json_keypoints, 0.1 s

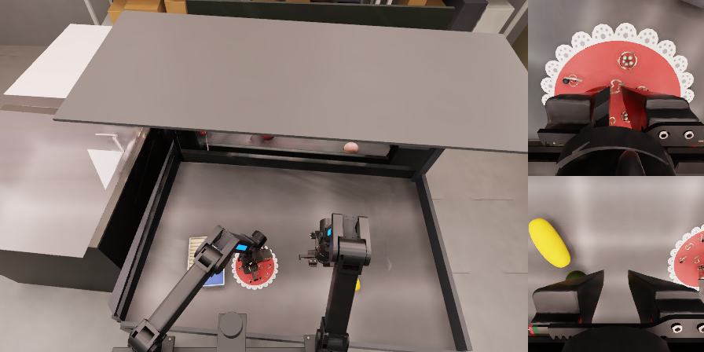R 298 -289 194, -2 0 -100, 1 100 0, 29. L 349 -18 14, 1 -2 -100, 94 34 0, 17. Camera -93 -47 1344, 57 -2 -82, -1 -100 2
{"right": {"points": [300.9, -289.4, 314.4, 298.1, -314.2, 194.4, 298.7, -264.8, 194.4]}, "left": {"points": [348.3, -15.2, 134.2, 366.3, -11.9, 14.2, 331.7, -24.4, 14.3]}}

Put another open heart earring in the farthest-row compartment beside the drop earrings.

{"right": {"points": [301.0, -289.5, 314.4, 298.1, -314.6, 194.4, 298.6, -264.1, 194.4]}, "left": {"points": [348.0, -14.6, 143.0, 362.3, -13.1, 22.9, 333.9, -23.3, 23.2]}}
